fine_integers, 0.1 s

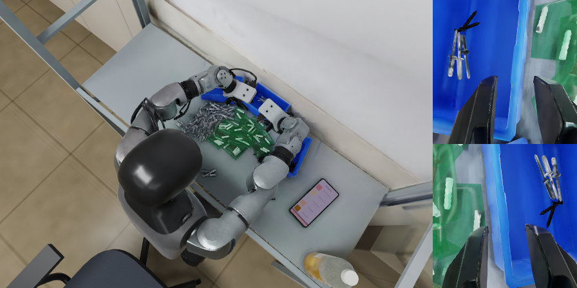R 416 -22 45, 22 57 -79, 97 -6 23, 24. L 408 60 43, 24 -62 -74, -97 -12 -21, 25. Camera 30 -128 881, 23 20 -95, 67 -74 0
41622,-2207,4500,-19338,-19607,-8642,2443,40843,6020,4327,19404,-18499,9314,2488

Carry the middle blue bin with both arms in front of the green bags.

41515,-2237,4092,-19244,-19669,-8432,2590,40839,6035,4100,19446,-18742,9200,2624
